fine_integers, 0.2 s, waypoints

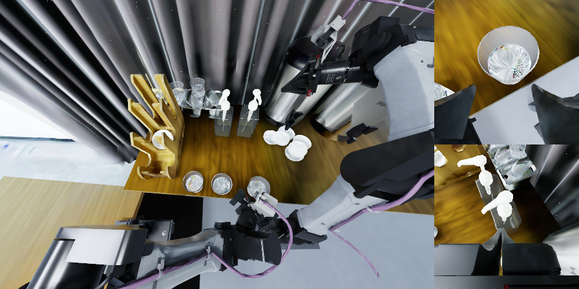R 440 -255 318, 45 81 -38, 87 -50 -1, 0. L 115 -149 62, 78 -48 -39, -55 -83 -7, 86. Camera 54 -10 586, 51 -1 -86, -1 -100 0
44008,-25510,31847,-19272,-11058,-12813,0,11456,-14874,6223,23018,-7451,15605,8627

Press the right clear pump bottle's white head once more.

44008,-25510,31846,-19272,-11058,-12813,0,11218,-15602,11289,22619,-6765,15654,8700
